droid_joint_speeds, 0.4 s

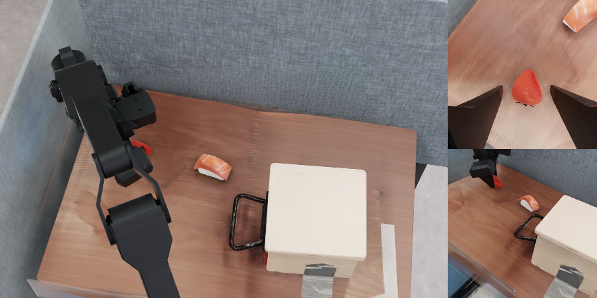R joints 33 138 121 -72 20 88, 426 213 29, 20 -27 -94, -82 -58 -1, 64. Camera -189 -60 1107, 51 9 -86, 17 -98 0

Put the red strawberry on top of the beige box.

[-0.01, 0.01, -0.03, 0.05, 0.00, 0.00, 0.26]
